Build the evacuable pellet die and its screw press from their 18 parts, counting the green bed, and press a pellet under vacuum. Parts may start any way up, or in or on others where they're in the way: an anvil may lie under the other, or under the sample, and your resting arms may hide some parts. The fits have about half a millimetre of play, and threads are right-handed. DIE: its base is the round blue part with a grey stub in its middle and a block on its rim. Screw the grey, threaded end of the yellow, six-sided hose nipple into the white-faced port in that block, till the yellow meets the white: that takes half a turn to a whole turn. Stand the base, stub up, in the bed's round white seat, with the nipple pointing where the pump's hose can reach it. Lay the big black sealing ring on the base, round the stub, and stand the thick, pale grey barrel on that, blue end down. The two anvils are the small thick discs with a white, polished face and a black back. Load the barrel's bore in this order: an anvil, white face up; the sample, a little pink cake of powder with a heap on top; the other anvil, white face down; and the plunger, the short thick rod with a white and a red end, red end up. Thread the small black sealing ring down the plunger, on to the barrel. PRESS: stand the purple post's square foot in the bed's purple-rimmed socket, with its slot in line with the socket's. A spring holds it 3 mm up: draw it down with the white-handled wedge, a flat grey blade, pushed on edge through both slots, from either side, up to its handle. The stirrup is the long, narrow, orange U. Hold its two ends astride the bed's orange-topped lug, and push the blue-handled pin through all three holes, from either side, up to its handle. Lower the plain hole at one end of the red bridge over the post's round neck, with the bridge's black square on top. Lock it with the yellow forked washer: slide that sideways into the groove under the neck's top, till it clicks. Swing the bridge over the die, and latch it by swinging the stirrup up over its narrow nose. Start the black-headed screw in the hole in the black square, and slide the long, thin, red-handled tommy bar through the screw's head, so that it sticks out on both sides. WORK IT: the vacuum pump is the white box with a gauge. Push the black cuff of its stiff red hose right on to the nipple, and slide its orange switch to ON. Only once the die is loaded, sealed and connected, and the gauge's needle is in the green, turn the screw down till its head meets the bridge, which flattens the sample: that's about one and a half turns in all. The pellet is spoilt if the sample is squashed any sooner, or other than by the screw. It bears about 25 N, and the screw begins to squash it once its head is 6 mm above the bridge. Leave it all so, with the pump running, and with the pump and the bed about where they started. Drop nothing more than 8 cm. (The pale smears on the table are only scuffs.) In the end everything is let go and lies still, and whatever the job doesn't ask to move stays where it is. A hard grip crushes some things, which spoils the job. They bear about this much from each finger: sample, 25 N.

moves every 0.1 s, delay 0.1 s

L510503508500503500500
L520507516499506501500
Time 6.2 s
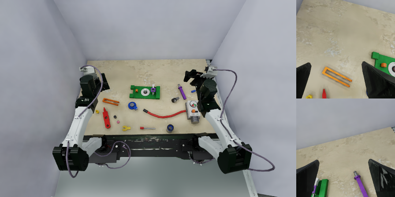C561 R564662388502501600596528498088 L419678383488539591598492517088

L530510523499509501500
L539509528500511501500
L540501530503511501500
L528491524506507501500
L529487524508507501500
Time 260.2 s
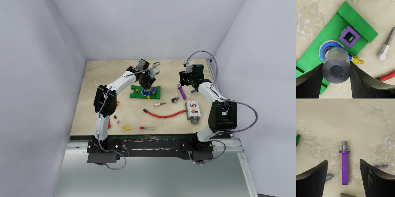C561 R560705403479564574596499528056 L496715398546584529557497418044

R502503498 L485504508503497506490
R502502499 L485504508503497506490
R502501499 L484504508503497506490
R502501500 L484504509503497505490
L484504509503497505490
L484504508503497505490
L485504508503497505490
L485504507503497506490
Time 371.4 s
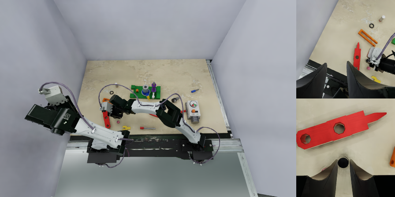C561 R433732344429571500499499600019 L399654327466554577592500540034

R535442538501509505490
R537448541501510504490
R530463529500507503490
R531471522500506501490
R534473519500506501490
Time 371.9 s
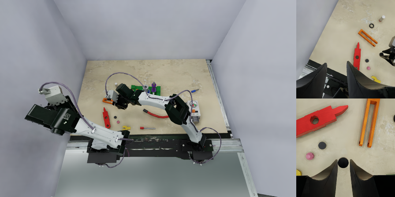C561 R443719359427568509510497599019 L399654327466554577592500540034

R538469520500507501490
R531465519500506502490
R533461524501507503490
R536463523501507503490
R541464522501508502490
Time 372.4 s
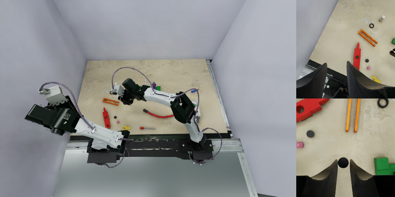C561 R453714366429569514518498598019 L399654327466554577592500540034

R535468516501506502490
R536468516501507503490
R538469515501507502490
R544471516500508502490
R536472512501506502490
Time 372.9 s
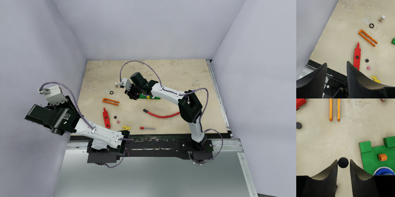C561 R465708373431570520526499596019 L399654327466554577592500540034

R539471513501507502490
R541472511501507502490
R546472510500508501490
R538475506500506502490
R540474508501507502490
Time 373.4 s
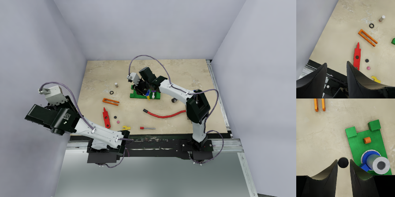C561 R479702380433569527536498593019 L399654327466554577592500540034

R542476506501507502490
R548477505500508501490
R539478502500506501490
R541477502501507501490
R543479500500507501490
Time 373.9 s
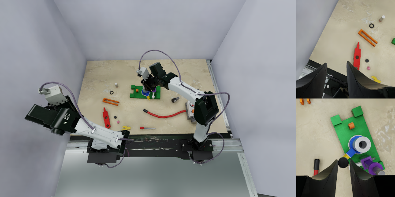C561 R492697385436569534545498589019 L399654327466554577592500540034

R549480498500508501490
R540482497500507501490
R542481497501508501490
R542482494500508501490
R549484492499509501490
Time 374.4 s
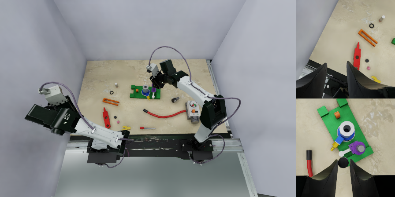C561 R506693385439569539553498585019 L399654327466554577592500540034

R541485493500507501490
R543485492500508501490
R541487488500508501490
R546489485499509501490
R539489487500507501490
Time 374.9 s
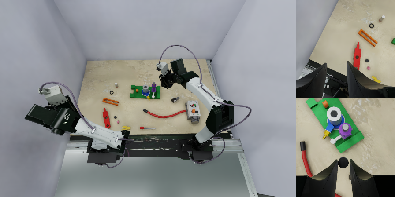C561 R521690384444569545562499579019 L399654327466554577592500540034

R540489487500508501490
R540490483500508501490
R545493479499510500490
R537493482499508500490
R537493481500509501490
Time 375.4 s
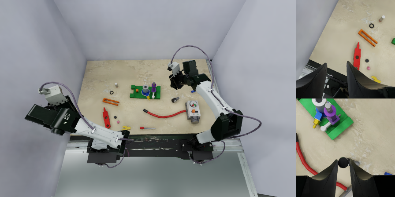C561 R537686382450569552571498570019 L399654327466554577592500540034

R537496478499509501490
R543499473498511501490
R535497477499509500490
R533497475499509501490
R532500472499509501490
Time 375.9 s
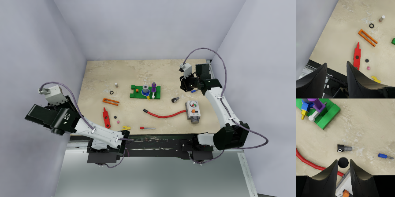C561 R550684376457568559579498561019 L399654327466554577592500540034

R538504468498511501490
R530503474498509500490
R527502472499509501490
R524505472498509501490
R521508473497508501490
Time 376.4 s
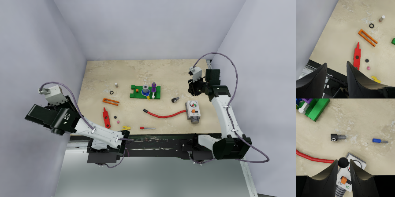C561 R561684368464568563586498551019 L399654327466554577592500540034

R521506474498509501490
R516506476499507501490
R513508478498506501490
R512507480498505501490
R509506483498504501490
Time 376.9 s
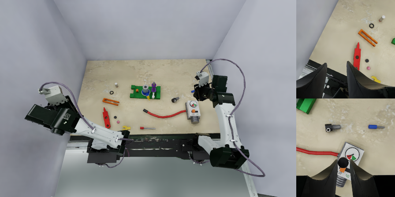C561 R568685362471568567591498542019 L399654327466554577592500540034

R507508485498504501490
R506508485498503501490
R505507485499503501490
R505506487499503501490
R504506488499503501490
